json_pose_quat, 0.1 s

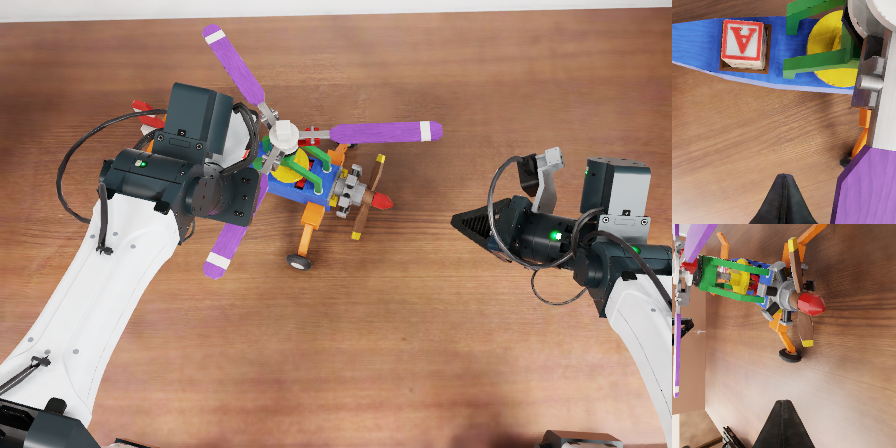R 301 -140 173, 42 76 -49, 0 -54 -84, 0. L 351 148 175, 39 -11 -91, -27 -96 0, 0. Camera 24 20 904, 36 0 -93, -3 -100 -1
{"right": {"position": [0.301, -0.140, 0.173], "rotation": [0.467, -0.858, 0.104, -0.188], "gripper": 0.000}, "left": {"position": [0.351, 0.148, 0.175], "rotation": [0.028, 0.969, -0.135, 0.206], "gripper": 0.000}}

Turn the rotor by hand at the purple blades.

{"left": {"position": [0.339, 0.133, 0.186], "rotation": [0.037, 0.963, -0.158, 0.215]}}
